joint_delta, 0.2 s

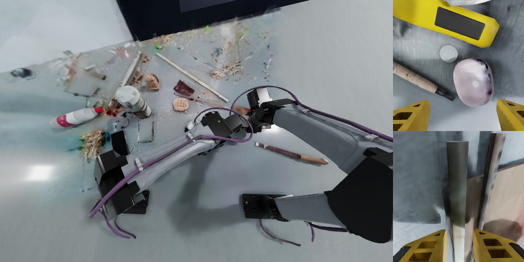R joints 11 109 68 -43 10 -76, 355 -269 25, 14 -15 -98, 99 -5 15, 20. L joints -56 131 112 -73 0 -81, 240 -49 56, -3 5 -100, 43 -90 -5, 60. Camera 160 -15 571, 28 3 -96, 3 -100 -2

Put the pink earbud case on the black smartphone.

R501502503499500501507 L499510477558499480501
